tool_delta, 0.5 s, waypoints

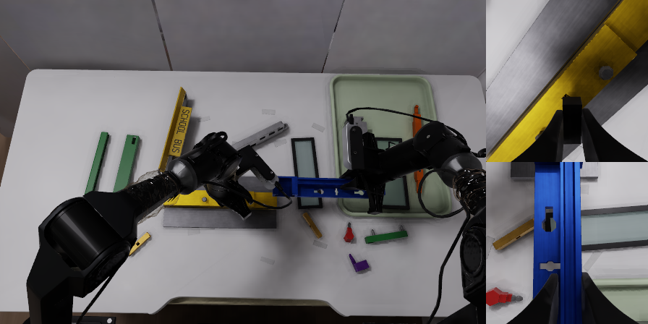R 222 819 283, -49 87 2, 2 -1 100, 14. L -34 861 265, 1 100 0, 63 -1 -78, 12. Camera 929, 1 93 37, 100 -1 0

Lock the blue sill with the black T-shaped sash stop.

R500500500500500501486 L501501499499500453488
